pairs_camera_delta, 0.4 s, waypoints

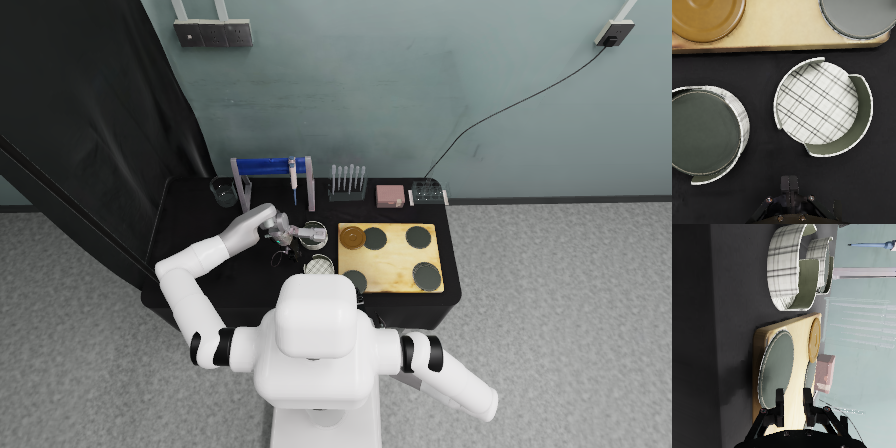R 73 253 1313, -17 -58 79, -6 -80 -60, 19. L -144 115 1376, 26 47 85, 1 87 -49, 0. Camera 1329, 2 -49 -87

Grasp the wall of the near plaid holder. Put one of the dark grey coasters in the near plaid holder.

R: position x=+5 y=+17 z=-4 rotation rx=-1.1 ry=+1.4 rz=+2.7 grip=+1 | L: position x=+5 y=+42 z=-22 rotation rx=-0.1 ry=+2.6 rz=+4.5
